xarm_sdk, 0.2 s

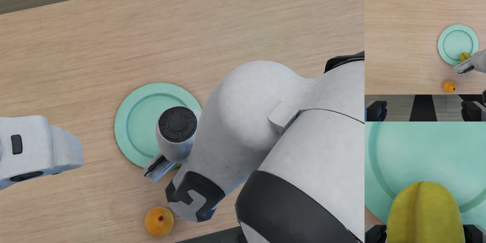R 367 11 47, -2 0 -100, 50 -87 -1, 78. L 326 249 417, -3 -1 -100, 0 -100 1, 78. Camera 221 38 913, 25 -6 -97, -23 -97 0
right.set_servo_cartesian([367.1, 11.3, 47.0, -179.5, 0.7, 30.1])
right.set_gripper_position(846)
left.set_servo_cartesian([326.2, 249.1, 416.9, 179.4, 1.5, 0.1])
left.set_gripper_position(845)

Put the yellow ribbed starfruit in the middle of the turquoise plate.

right.set_servo_cartesian([372.9, 14.2, 43.7, -180.0, -0.2, 30.5])
right.set_gripper_position(789)
